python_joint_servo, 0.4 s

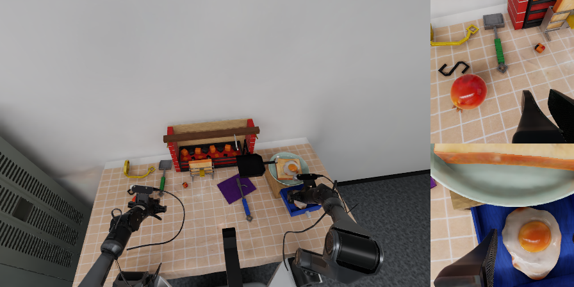R joints -24 76 -31 20 30 -34, 254 -369 88, 42 -2 -91, -5 -100 0, 91. L joints -5 60 -30 -15 22 19, 273 249 155, 66 -16 -74, -24 -97 -1, 23. Camera -121 14 939, 65 -4 -76, -10 -99 -3
right.servo_j([-0.414, 1.321, -0.549, 0.342, 0.530, -0.601])
right.gripper.move(0.091)
left.servo_j([-0.093, 1.054, -0.515, -0.260, 0.382, 0.329])
left.gripper.move(0.023)

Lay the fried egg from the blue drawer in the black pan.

right.servo_j([-0.414, 1.337, -0.523, 0.375, 0.499, -0.630])
left.gripper.move(0.024)
